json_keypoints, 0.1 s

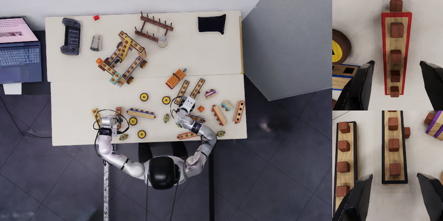R 350 -178 45, 56 -43 -70, -60 -80 1, 52. L 273 265 59, 1 0 -100, 14 99 0, 50. Camera 240 -24 1505, 5 -1 -100, -9 -100 0
{"right": {"points": [282.8, -126.0, 130.1, 371.8, -149.0, 45.0, 329.0, -206.3, 45.9]}, "left": {"points": [271.8, 264.5, 179.4, 278.1, 299.4, 59.5, 268.0, 229.9, 59.3]}}

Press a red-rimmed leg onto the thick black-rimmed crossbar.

{"right": {"points": [286.9, -130.1, 125.9, 376.0, -152.6, 40.7, 332.9, -210.2, 41.2]}, "left": {"points": [270.4, 264.9, 172.9, 276.7, 300.4, 53.0, 266.7, 229.7, 52.8]}}
